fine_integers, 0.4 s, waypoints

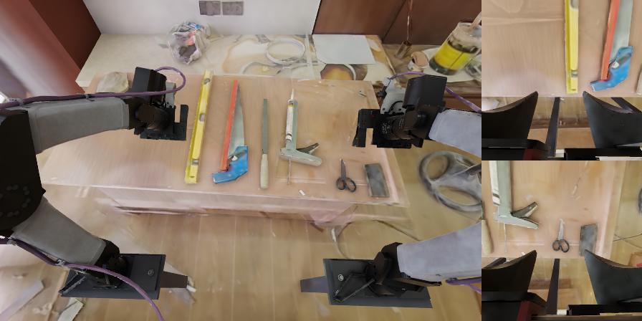R 357 -363 202, 56 -1 -83, -2 -100 -1, 86. L 377 236 193, 53 -1 -85, -5 -100 -1, 82. Camera -29 2 759, 49 2 -87, 2 -100 -1
35691,-36315,20222,-30021,363,-9243,8628,37744,23575,19260,30177,-776,8695,8212

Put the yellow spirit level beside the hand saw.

35691,-36322,20220,-30021,364,-9245,8676,35490,23988,20090,29932,-618,9085,8204
